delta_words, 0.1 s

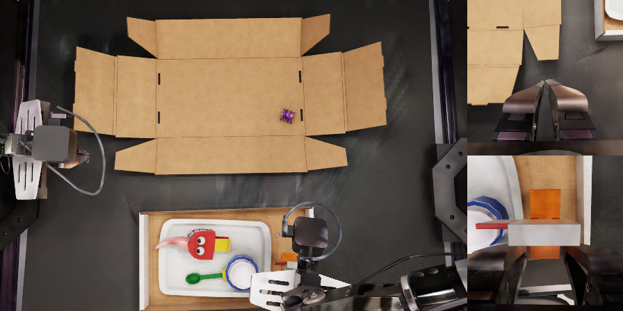R 97 648 -152, -1 100 -6, 99 0 -11, 30. L -265 632 74, 43 90 1, 1 0 -100, 0. Camera 717, 0 99 12, 100 0 0

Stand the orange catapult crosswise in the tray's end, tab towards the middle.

R right 2 down 2 near 5 ccw 1 close 30 L right 0 tipaway 0
